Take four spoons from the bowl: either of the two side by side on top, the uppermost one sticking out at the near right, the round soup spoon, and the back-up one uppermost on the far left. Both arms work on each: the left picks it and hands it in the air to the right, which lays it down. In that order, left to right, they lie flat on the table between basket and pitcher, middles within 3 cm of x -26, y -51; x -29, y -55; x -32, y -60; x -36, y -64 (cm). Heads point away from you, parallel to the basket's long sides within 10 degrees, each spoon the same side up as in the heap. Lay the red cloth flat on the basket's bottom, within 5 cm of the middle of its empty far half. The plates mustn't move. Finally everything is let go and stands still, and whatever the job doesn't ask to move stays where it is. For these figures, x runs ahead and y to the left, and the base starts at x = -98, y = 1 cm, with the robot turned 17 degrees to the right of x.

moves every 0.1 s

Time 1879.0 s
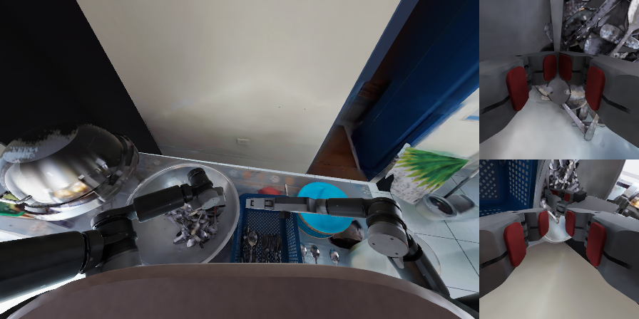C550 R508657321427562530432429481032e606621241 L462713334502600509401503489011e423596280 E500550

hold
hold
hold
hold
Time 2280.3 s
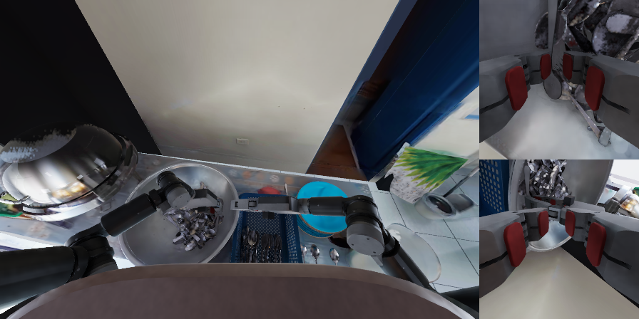C550 R495659319424559526436426481032e602625246 L467714335528595512404528506025e406612272 E500550

hold
hold
hold
hold
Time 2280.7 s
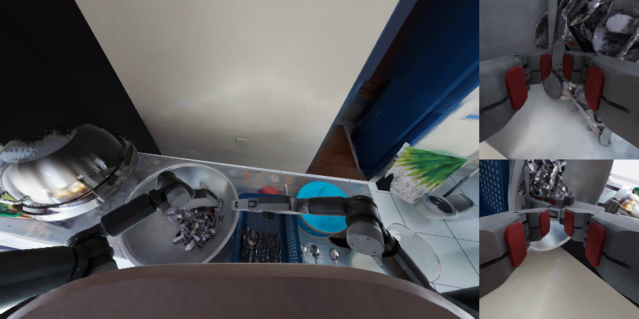C550 R495659319424559526436426481026e602625246 L467714335528595512404528506025e406612272 E500550

hold
R500500500500500500507
hold
hold
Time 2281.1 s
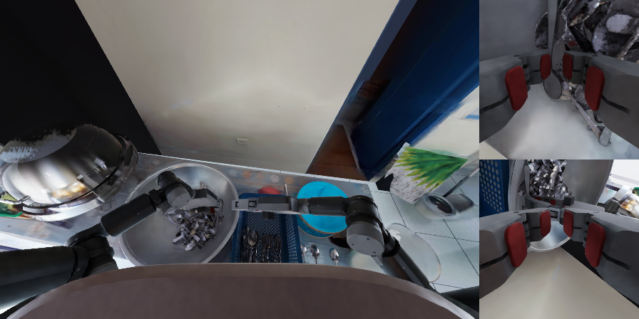C550 R495659319424559526436426481029e602625246 L467714335528595512404528506025e406612272 E500550

hold
hold
hold
hold
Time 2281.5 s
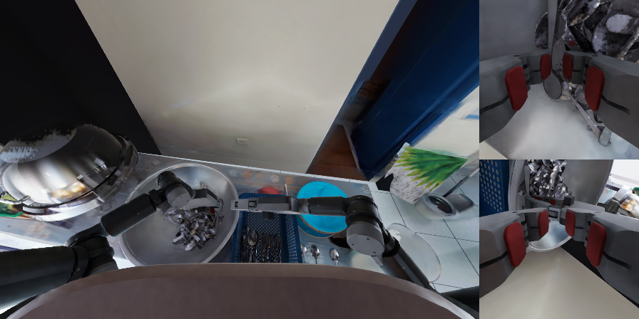C550 R495659319424559526436426481032e602625246 L467714335528595512404528506025e406612272 E500550

hold
hold
hold
hold
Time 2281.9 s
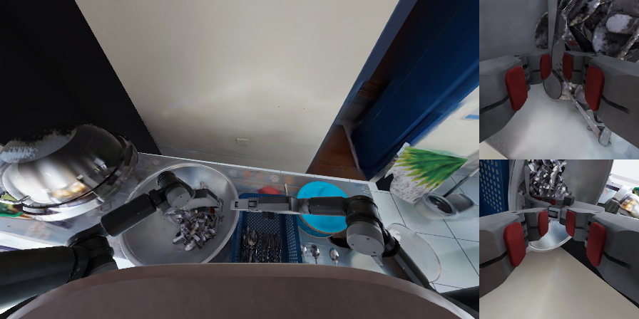C550 R495659319424559526436426481031e602625246 L467714335528595512404528506025e406612272 E500550

hold
hold
hold
hold
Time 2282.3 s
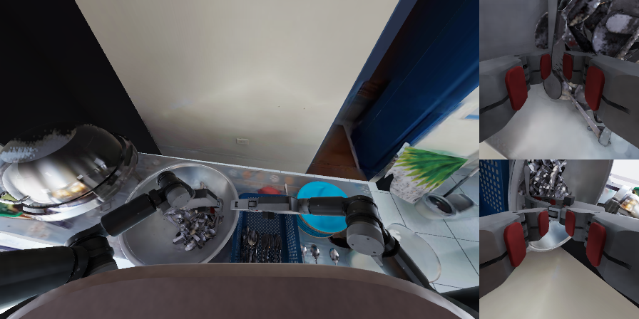C550 R495659319424559526436426481028e602625246 L467714335528595512404528506025e406612272 E500550

hold
R499500500500500500505
hold
hold
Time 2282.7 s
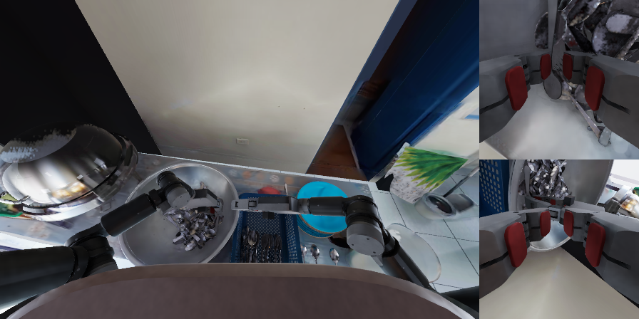C550 R495659319424559526436426481027e602625246 L467714335528595512404528506025e406612272 E500550

hold
R500501500500499500505
hold
hold
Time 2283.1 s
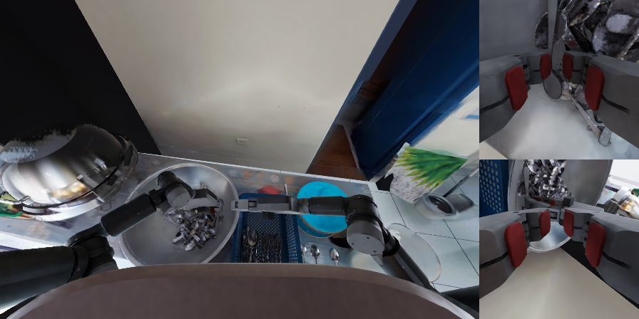C550 R495659319424559525436426481030e603625246 L467714335528595512404528506025e406612272 E500550

R500500500500500500505
hold
hold
R500501500500500500506
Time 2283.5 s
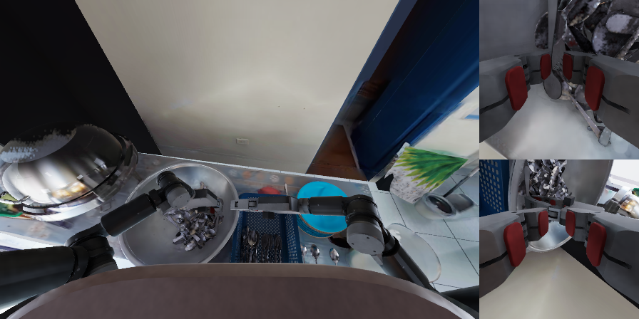C550 R495659319424559526436426481032e603625246 L467714335528595512404528506025e406612272 E500550

hold
hold
R500500500500500500506
hold
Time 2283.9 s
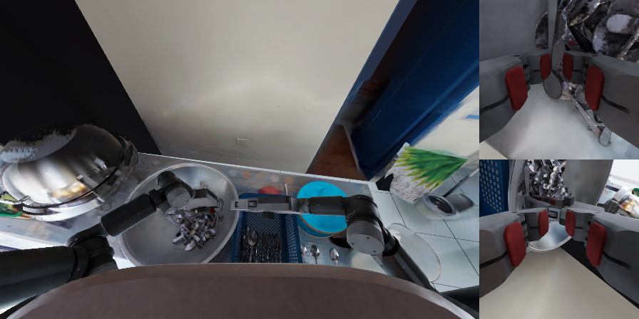C550 R495659319424559526436426481029e603625246 L467714335528595512404528506025e406612272 E500550

hold
hold
hold
hold
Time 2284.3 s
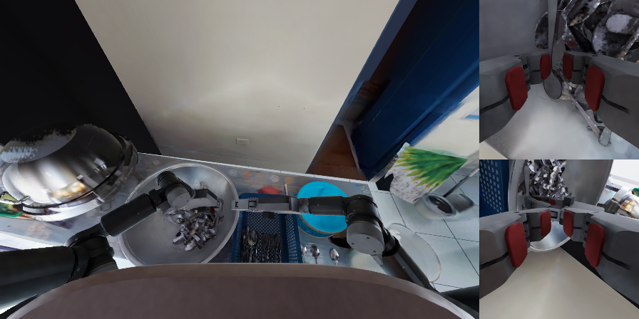C550 R495659319424559526436426481028e603625246 L467714335528595512404528506025e406612272 E500550

hold
hold
hold
hold
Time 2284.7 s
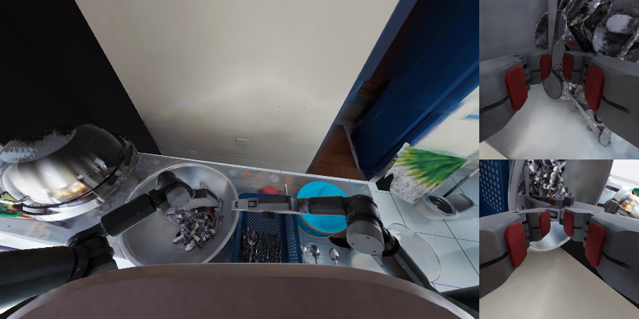C550 R495659319424559526436426481030e603625246 L467714335528595512404528506025e406612272 E500550

R500500500500500500506
hold
hold
R500501500500500500505
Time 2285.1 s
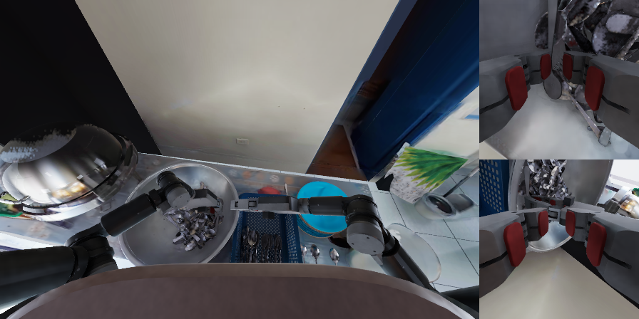C550 R495659319424559526436426481033e603625246 L467714335528595512404528506025e406612272 E500550

L502500500500500501500
L503500500
L503500500501500501500
L502501499501500502500
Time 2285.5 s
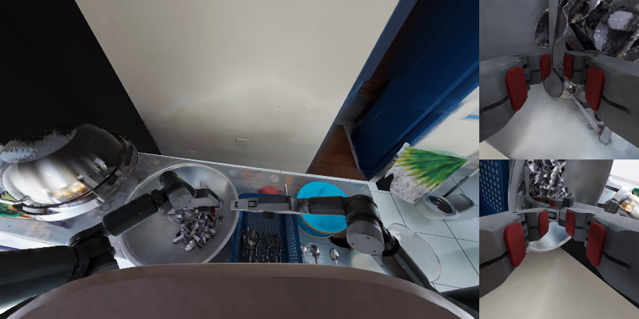C550 R495659319424559526436426481029e603625246 L468714336527596513404526506027e407612273 E500550

L502501499
L503500500
R500500500500500500505 L503500500500499501500
L503500500500499502500
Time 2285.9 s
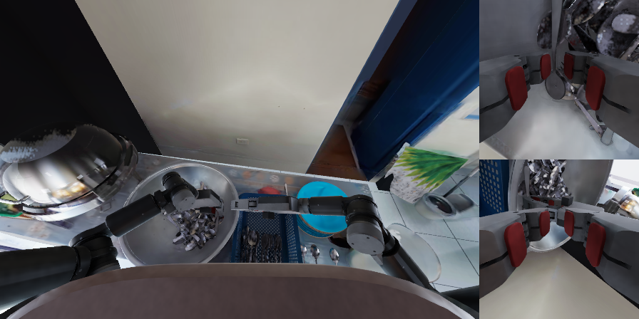C550 R495659319424559526436426481029e603625246 L469715335525596513403525506027e408612273 E500550

L503500500
R500501500500500500506 L503500500
L502500500500500501500
L502500500500500502505
